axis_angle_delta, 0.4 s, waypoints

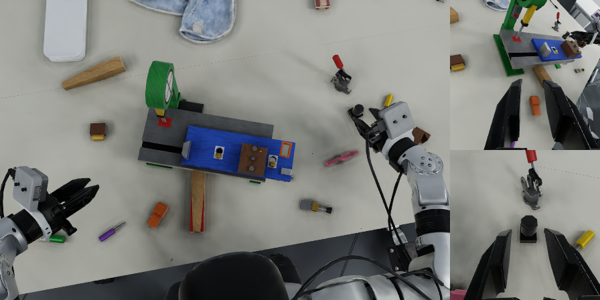R 317 -334 42, 84 24 -49, 27 -96 -1, 32. L 266 202 160, 46 -78 -41, -66 -62 43, 21. Camera 81 8 926, 25 -5 -97, -21 -98 0

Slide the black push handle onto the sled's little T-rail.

right position: 1.7 0.4 -1.6; rotation: -0.30 0.69 -0.66 1.1; gripper: 3.2
left position: 0.0 0.0 0.0; gripper: 2.1
